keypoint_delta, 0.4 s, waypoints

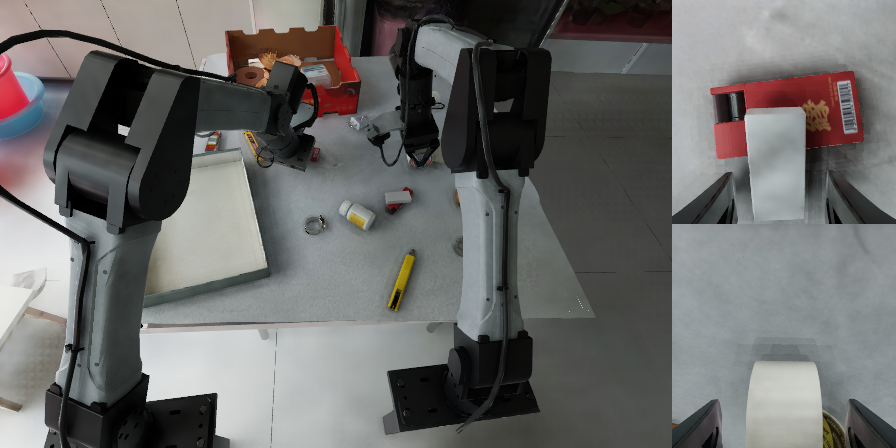R 205 513 556, 25 97 0, -9 2 100, 61. L -57 538 542, 15 87 46, 95 1 -33, 45. Camera 556, 5 82 57, 100 -6 0

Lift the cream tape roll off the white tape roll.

R505492500497502507502500498 L501500499503500501493500502
